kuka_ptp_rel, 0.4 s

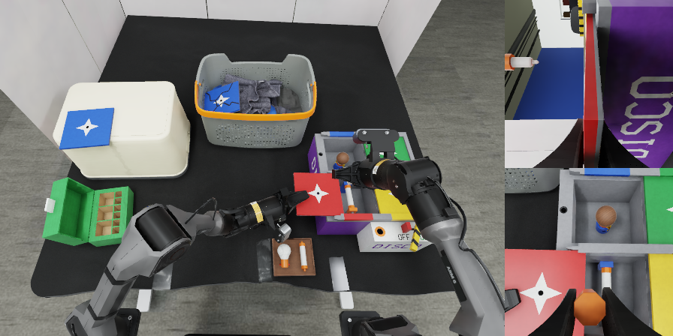R joints 10 75 -68 -7 56 11, 334 -268 258, 53 2 -85, 3 -100 0, 17. L joints -46 133 -67 23 -61 78, 327 -162 129, 38 -93 -2, 1 3 -100, 7. Camera -4 -7 857, 50 -2 -87, 1 -100 2

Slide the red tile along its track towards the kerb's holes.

R: GRIP(0.0)
L: GRIP(0.0)
